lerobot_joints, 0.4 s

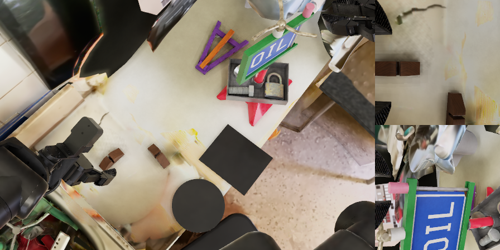R joints -124 -125 87 -128 102 -67 -22, 356 -504 358, 79 16 -59, -22 98 -2, 29. L joints -106 30 -132 -97 77 27 -17, 458 61 64, 6 -40 -91, -99 -16 0, 82. Camera 146 6 1040, 25 -18 -95, -57 -82 0
{"right_j1.pos": -124.0, "right_j2.pos": -125.4, "right_j3.pos": 86.6, "right_j4.pos": -127.9, "right_j5.pos": 102.5, "right_j6.pos": -67.2, "right_j7.pos": -22.0, "right_grip.pos": 28, "left_j1.pos": -106.1, "left_j2.pos": 30.4, "left_j3.pos": -131.8, "left_j4.pos": -97.2, "left_j5.pos": 76.6, "left_j6.pos": 26.9, "left_j7.pos": -17.3, "left_grip.pos": 78}

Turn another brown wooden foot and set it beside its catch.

{"right_j1.pos": -124.0, "right_j2.pos": -125.4, "right_j3.pos": 86.6, "right_j4.pos": -127.9, "right_j5.pos": 102.5, "right_j6.pos": -67.2, "right_j7.pos": -22.0, "right_grip.pos": 31, "left_j1.pos": -101.7, "left_j2.pos": 27.1, "left_j3.pos": -131.7, "left_j4.pos": -93.0, "left_j5.pos": 76.5, "left_j6.pos": 25.1, "left_j7.pos": -16.1, "left_grip.pos": 40}
